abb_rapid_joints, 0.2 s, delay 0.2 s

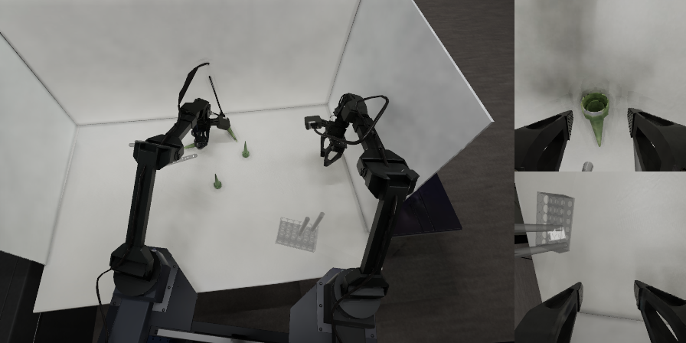R joints 3 33 -18 12 98 -86, 415 -225 179, -43 20 -88, 90 3 -43, 51. L joints -8 54 -32 11 73 60, 537 255 39, -6 20 -98, -96 -28 1, 53. Camera -107 -23 990, 48 3 -87, 9 -100 2
T_ROB_R: MoveAbsJ [3.4,33.4,-17.6,12.3,98.3,-86.2], vmax, fine, tool0;
T_ROB_R: g_MoveTo 50.7;
T_ROB_L: MoveAbsJ [-8.2,54.1,-32.2,11.4,72.9,60.3], vmax, fine, tool0;
T_ROB_L: g_MoveTo 53.1;

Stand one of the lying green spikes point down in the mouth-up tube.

T_ROB_R: g_MoveTo 51.7;
T_ROB_L: MoveAbsJ [-8.0,55.8,-32.7,11.4,72.1,60.0], vmax, fine, tool0;
T_ROB_L: g_MoveTo 53.7;
